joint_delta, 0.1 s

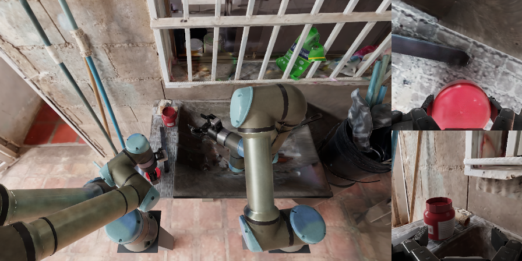R joints 97 -41 132 -254 -51 -190, 495 70 99, 66 72 -22, 74 -67 0, 87. L joints 49 -113 159 -136 -90 -153, 242 266 18, 0 0 -100, -92 -39 0, 74. Camera -99 43 947, 53 2 -85, 0 -100 -2

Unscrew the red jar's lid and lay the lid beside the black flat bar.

R501499500500500499501 L500518507475500500465
